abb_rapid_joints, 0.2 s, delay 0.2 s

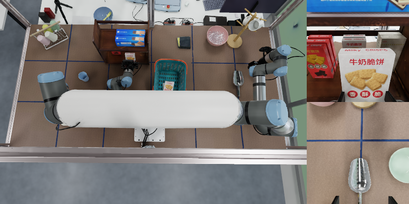R joints 96 -95 96 -95 141 -8, 445 -833 237, 2 13 -99, 0 -99 -13, 87. L joints -22 -116 -98 -118 -51 -70, 543 170 143, 83 -2 -56, -2 -100 0, 75. Camera -152 -17 1611, 22 -1 -98, 0 -100 1
T_ROB_R: MoveAbsJ [96.0,-95.3,96.0,-94.7,141.1,-7.5], vmax, fine, tool0;
T_ROB_R: g_MoveTo 87.4;
T_ROB_L: MoveAbsJ [-21.7,-115.7,-97.5,-117.9,-50.9,-69.6], vmax, fine, tool0;
T_ROB_L: g_MoveTo 74.9;

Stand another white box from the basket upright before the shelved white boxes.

T_ROB_L: MoveAbsJ [-22.0,-118.9,-78.7,-140.1,-38.6,-64.8], vmax, fine, tool0;
T_ROB_L: g_MoveTo 74.8;
